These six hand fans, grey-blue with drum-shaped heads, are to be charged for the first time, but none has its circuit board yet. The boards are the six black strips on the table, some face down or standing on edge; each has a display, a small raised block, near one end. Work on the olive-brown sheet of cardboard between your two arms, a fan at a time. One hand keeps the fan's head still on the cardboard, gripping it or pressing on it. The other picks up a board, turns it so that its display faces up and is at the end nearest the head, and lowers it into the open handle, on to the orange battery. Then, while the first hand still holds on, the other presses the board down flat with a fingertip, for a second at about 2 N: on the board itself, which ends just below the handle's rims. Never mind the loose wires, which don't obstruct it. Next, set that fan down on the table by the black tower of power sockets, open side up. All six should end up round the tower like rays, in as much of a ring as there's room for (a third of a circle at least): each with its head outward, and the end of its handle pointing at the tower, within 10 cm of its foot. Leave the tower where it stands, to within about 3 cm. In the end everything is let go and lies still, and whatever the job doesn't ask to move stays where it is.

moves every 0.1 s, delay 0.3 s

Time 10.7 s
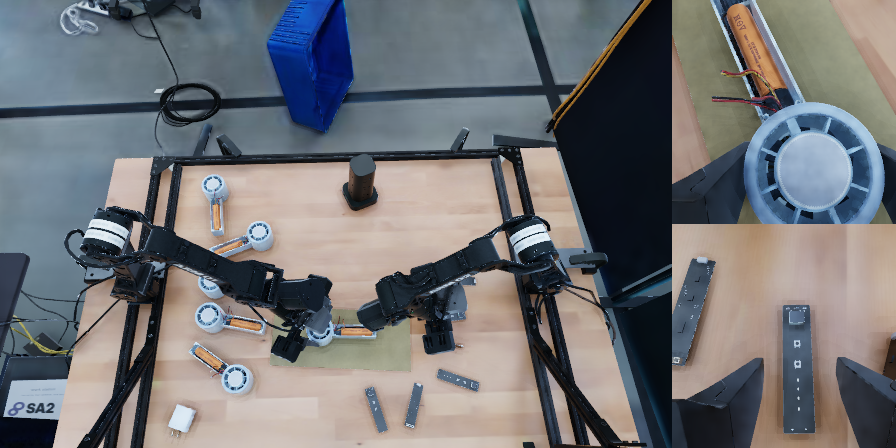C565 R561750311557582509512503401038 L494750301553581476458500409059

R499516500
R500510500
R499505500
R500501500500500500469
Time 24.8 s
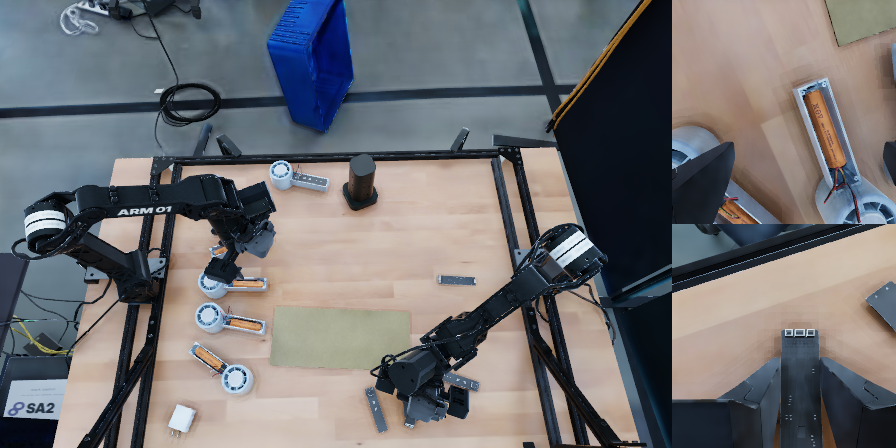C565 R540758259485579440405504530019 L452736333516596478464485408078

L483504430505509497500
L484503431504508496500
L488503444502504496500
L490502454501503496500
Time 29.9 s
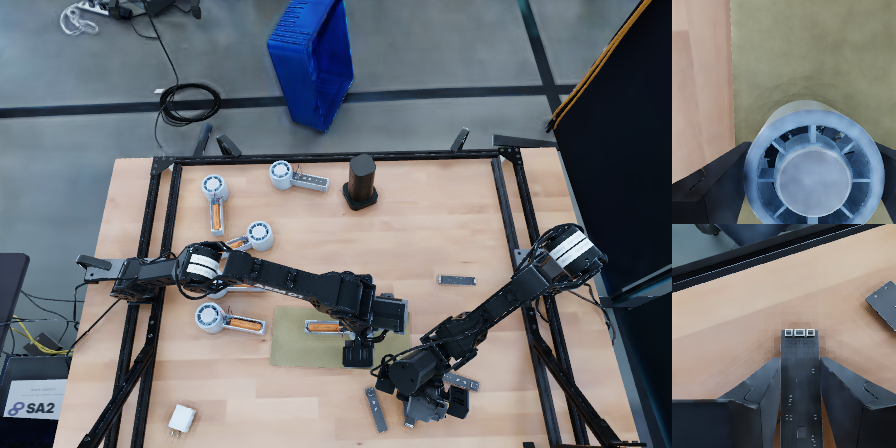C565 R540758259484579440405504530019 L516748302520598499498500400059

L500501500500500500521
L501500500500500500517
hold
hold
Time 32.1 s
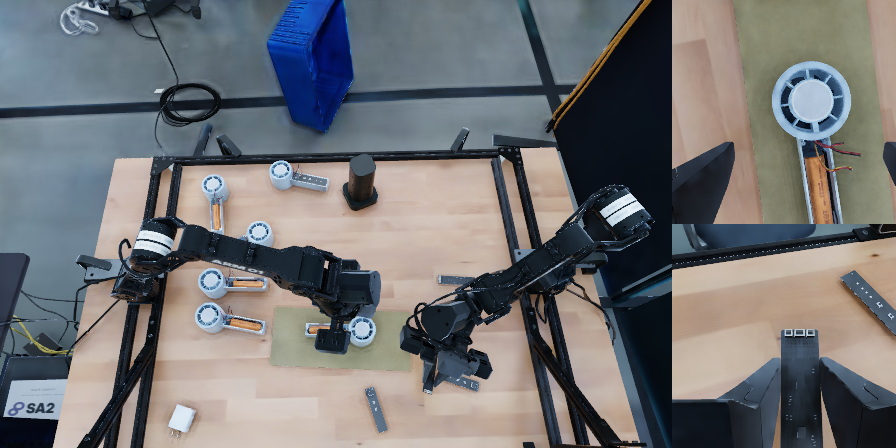C565 R551744280467564431406482529020 L506733307538591485477493403078

R498470540500499524490 L480490514501517477461
R491470537502500525490 L483489514504517476473
R486471536503500525490 L484489513506517476493
R479470533504500524490 L487489513507516475500
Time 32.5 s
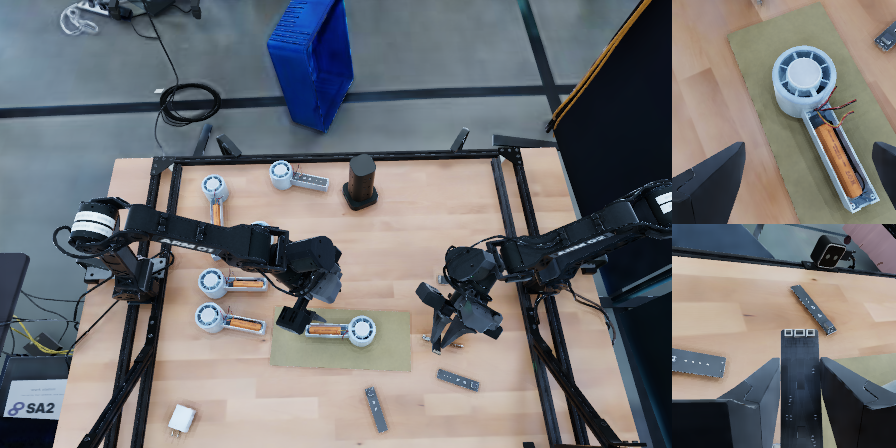C565 R552733295451550428414458529020 L498729311555579473455500410057

R474469532506500525490 L488490513508515475500
R468469528508500525490 L491489513511514474500
R464469527509501525490 L493489513513513473500
R457469524510501525490 L496488513514512473500
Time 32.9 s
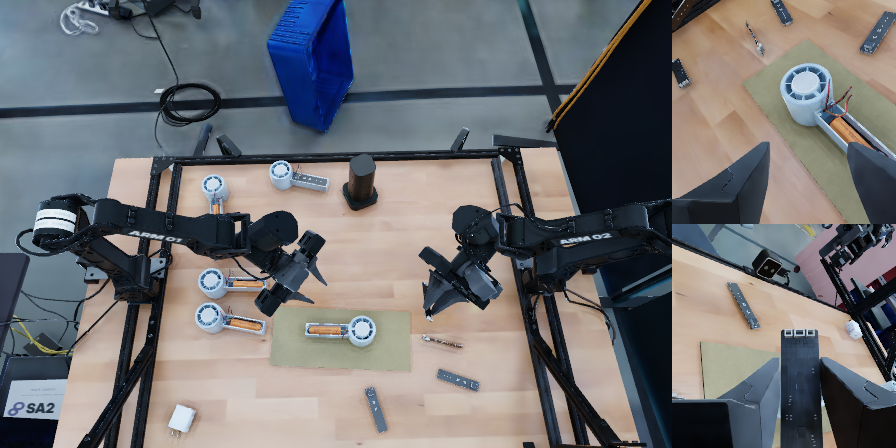C565 R543720310436531430436428526020 L492724317573557463440528425040

R452469523511501525490 L497488513516511473500
R447469519512500525490 L500489512518510473500
R444469517513500524490 L502489512519509473500
R450475513511501519490 L505489512520508473500
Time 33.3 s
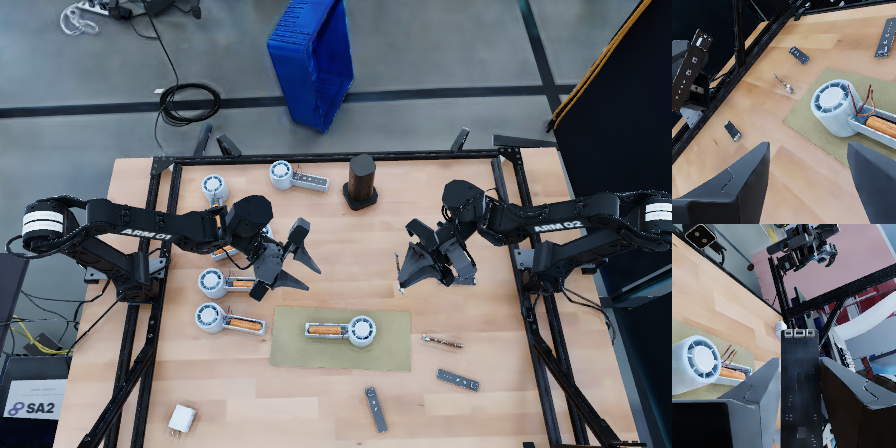C565 R526707320427516434465408516020 L490718322584535458446563445040

R457480510509501515490 L506489511521508473500
R473500505505501509490 L508490511522507474500
R486517503503500505490 L509490510521506475500
R495532501 L509492508517504481500
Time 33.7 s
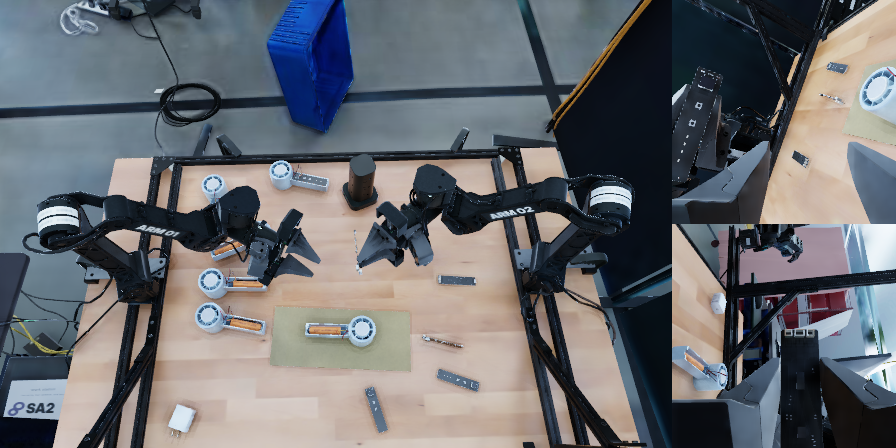C565 R508698325424507436490401502020 L491714326587517455466589468040

R498536500 L507493506513502485500
R500525500 L504496503507501492500
R500511501 L501499501503501497500
hold
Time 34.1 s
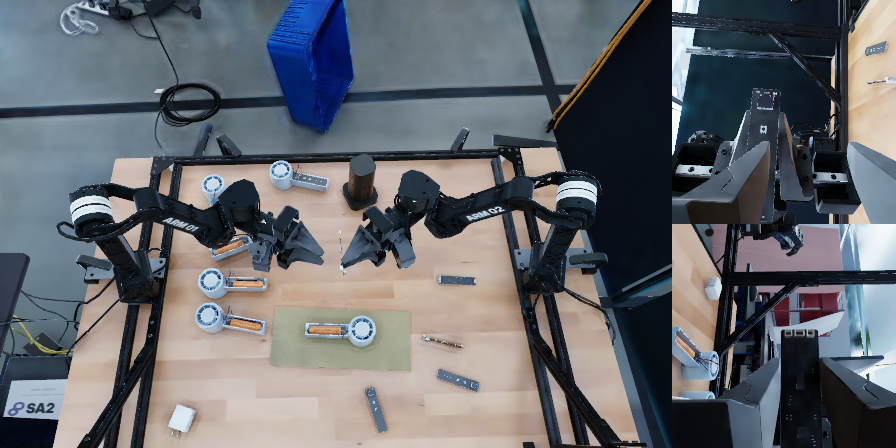C565 R503706326423504436496400498020 L495711330587503451494600495040

hold
hold
hold
hold
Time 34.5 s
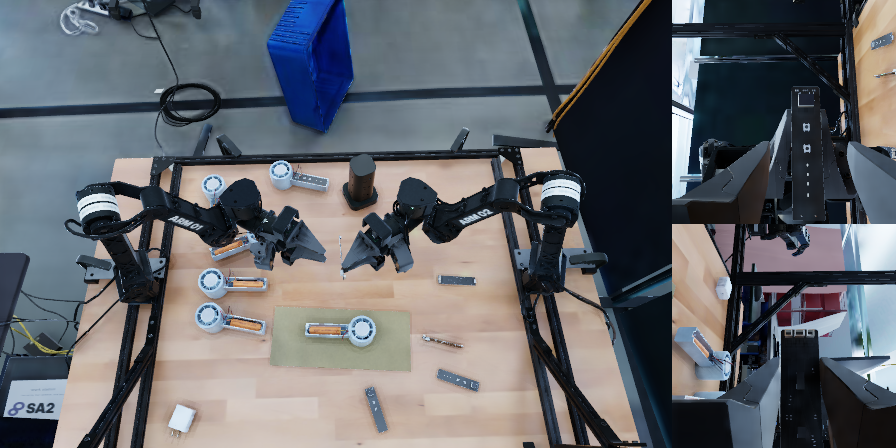C565 R503711326423504436496400498020 L495710330587502450498600500040

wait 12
L502500501
L504500502
L509501503
L513501504
L515500503
L516499502
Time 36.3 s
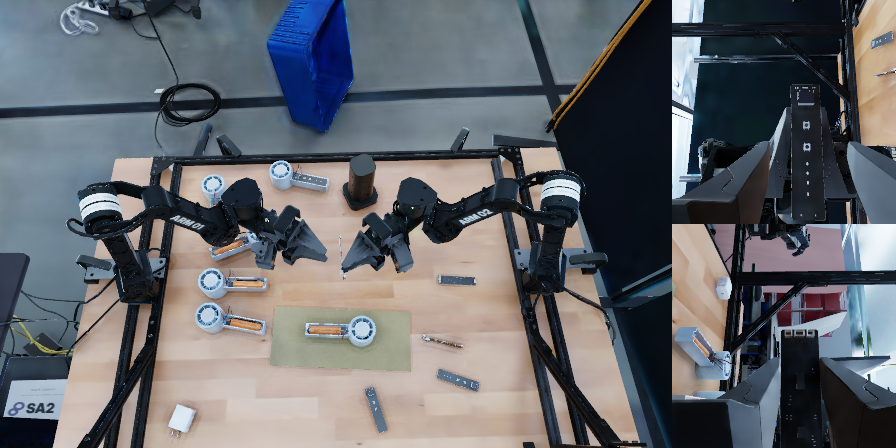C565 R503711326423504436496400498020 L496710331587502450498600500040

L511499501
L507500501
L503501500
hold
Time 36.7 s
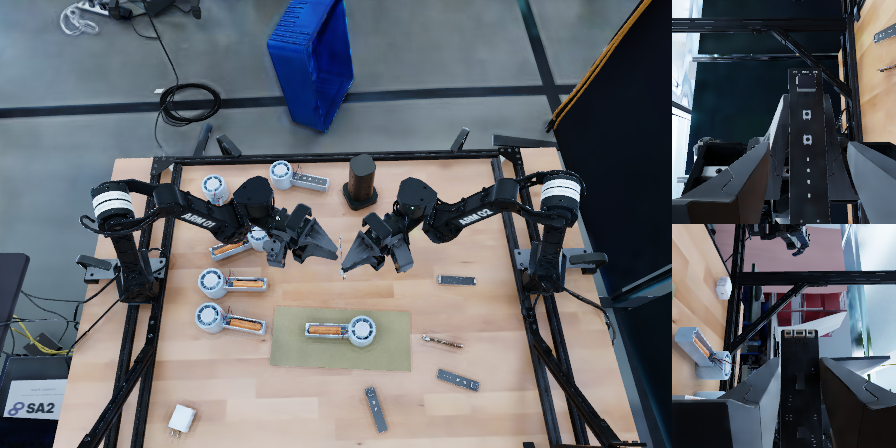C565 R503711326423504436496400498020 L502711332586502449498600500040

L500499500500500500467
L500499500500500500467
L500500501500500500479
L500499500500500499488
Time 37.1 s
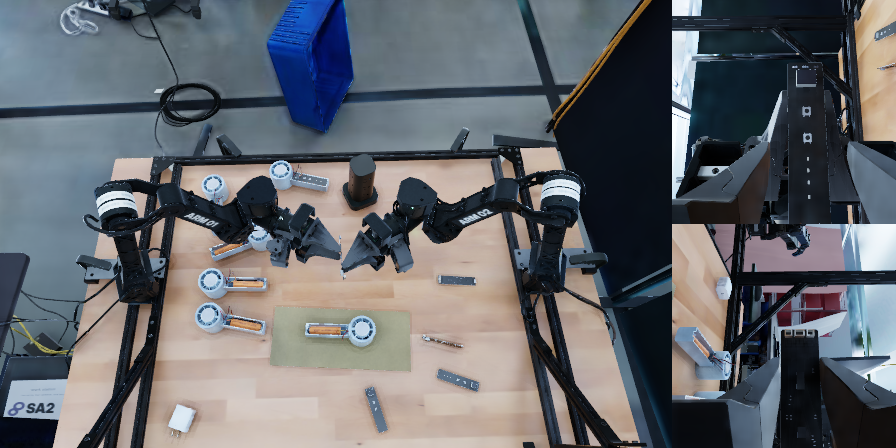C565 R503711326423504436496400498020 L503711332586502450498600500028

L500500500500500500488
L500500500500500500489
hold
hold
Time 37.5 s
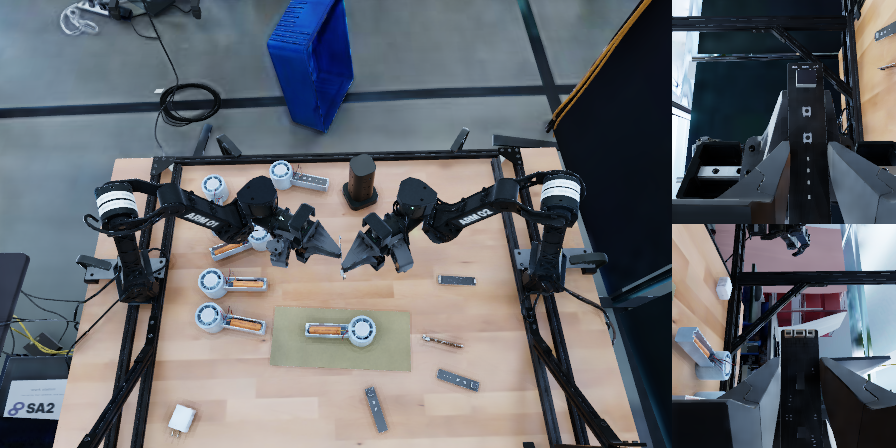C565 R503711326423504436496400498020 L503711332586502449498600500019

hold
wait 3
R500500499500500500523
R499500500500501500523
R500500500500500500518
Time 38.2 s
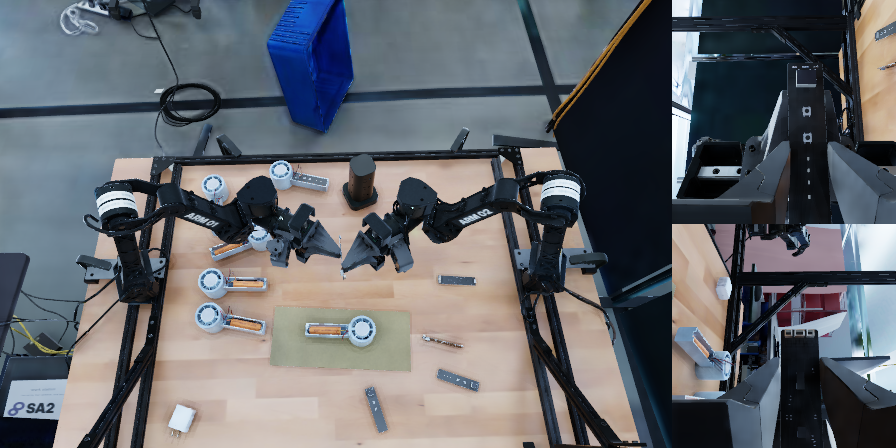C565 R503711326423504436496400498020 L503711332586502449498600500019

hold
hold
hold
hold
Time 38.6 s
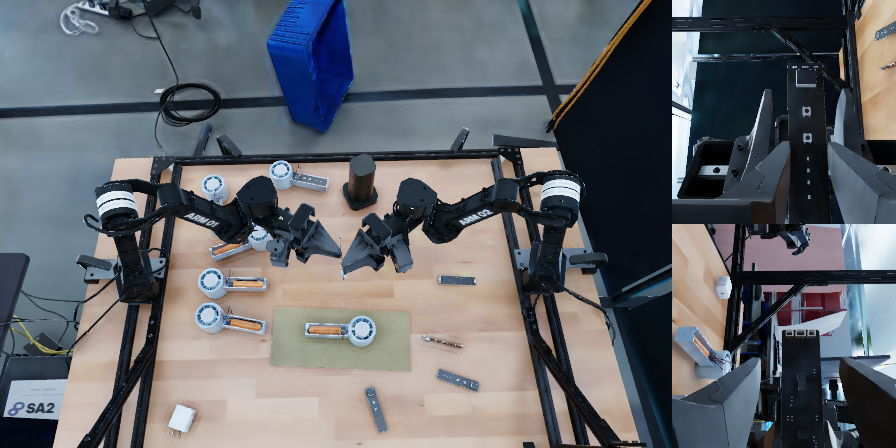C565 R503711326423504436496400498041 L503711332586501449498600500019

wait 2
R507500501 L499500499
R514500501 L499500499498499502490
R527503500496501495500 L494503496491496509490
R534505499493503491500 L489505492484494515490
R533510496485506482500 L481510485474491524490
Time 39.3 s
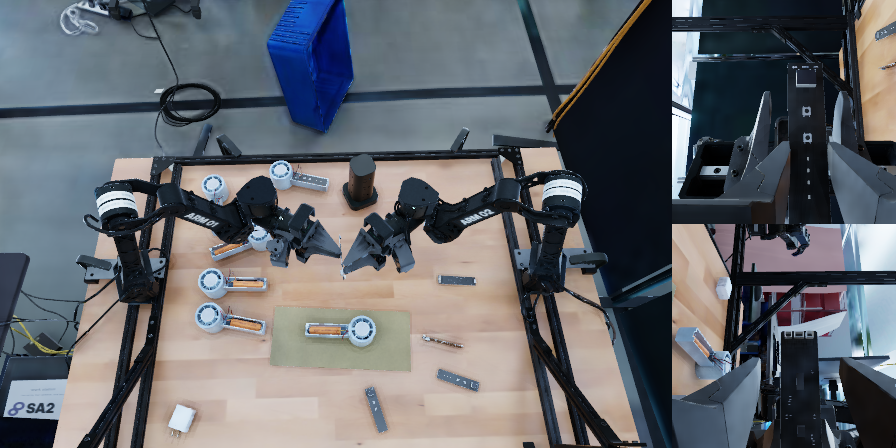C565 R504711326423504436496400498041 L503711332586502450498600500019

R529512494479509474500 L476512483468487530490
R525516489472513466500 L473514480465484534490
R523517487469515461500 L472515480465483535490
R517519486470518461538 L472515480469481534490
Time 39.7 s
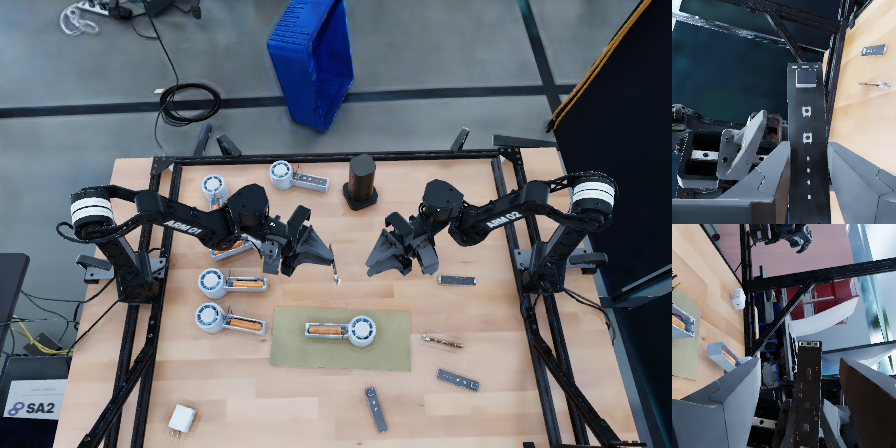C565 R517713326421509440480403512041 L498713328590511457476593473019

R512518485472519462538 L471515479471481533490
R506518484476521464526 L471514479475479531490
R502518484478522464507 L471513479478479530490
R495517483482525467500 L471513479482478528490
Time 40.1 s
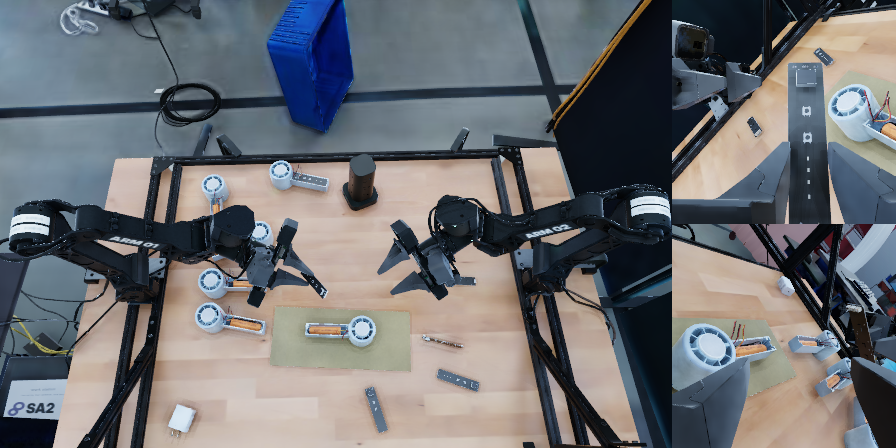C565 R525720320418530451444438555063 L487719320588537470454552429019

R490517482485526469500 L470514480485477527490
R484516480489528473500 L471512479490478523490
R480517480492529475500 L471512480494479520490
R475515481495528480500 L475511484498483515490
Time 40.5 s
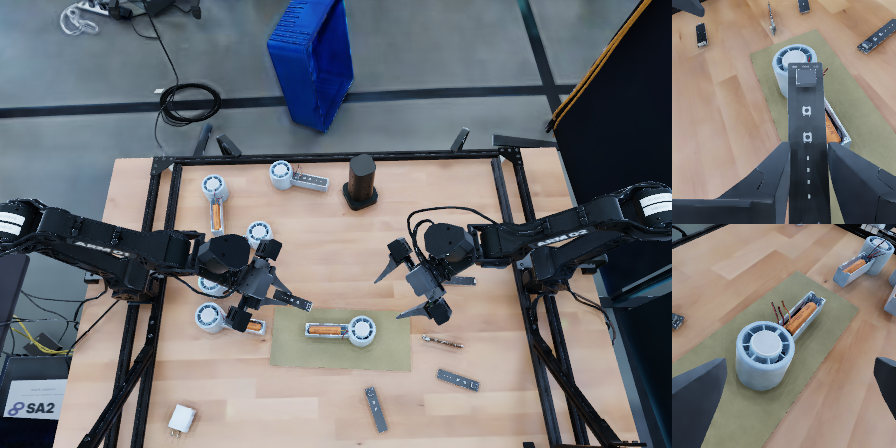C565 R526728313426557465448485584079 L475724312575563481466511406019

R472514483498527484500 L480509487500486511490
R477510486500521490500 L488505492501491506490
R482507490501515494500 L493503495501496502490
R491504495501507496500 L497502500
